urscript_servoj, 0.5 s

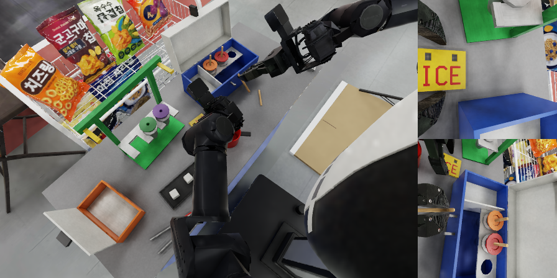R joints 9 -76 14 -133 -102 22 -43, 412 -252 145, 63 16 -76, 6 -99 -16, 6. L joints -33 5 -55 -81 81 42 67, 459 -77 4, 46 -8 -88, -17 -99 0, 78. Camera 197 207 704, 26 -33 -91, -79 -62 0
servoj([0.1615, -1.3240, 0.2485, -2.3292, -1.7850, 0.3866, -0.7511]) # right
rq_move(239) # right
servoj([-0.5795, 0.0912, -0.9516, -1.4122, 1.4191, 0.7255, 1.1763]) # left
rq_move(42) # left

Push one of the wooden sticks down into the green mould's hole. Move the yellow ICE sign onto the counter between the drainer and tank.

rq_move(255) # right
servoj([-0.5908, 0.1844, -0.9371, -1.6060, 1.5424, 0.7573, 1.2805]) # left
rq_move(92) # left
